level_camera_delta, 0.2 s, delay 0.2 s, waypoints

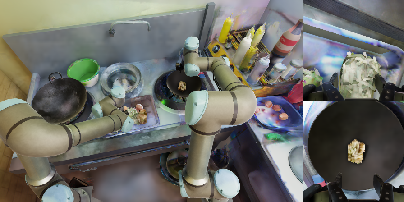R 208 903 853, 3 97 26, -99 0 10, 60. L -249 1055 545, -18 98 -10, -86 -21 -47, 69. Camera 1085, -2 83 56, 100 2 0

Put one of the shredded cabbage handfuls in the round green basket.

R500499500500500500499 L500508501500501500499
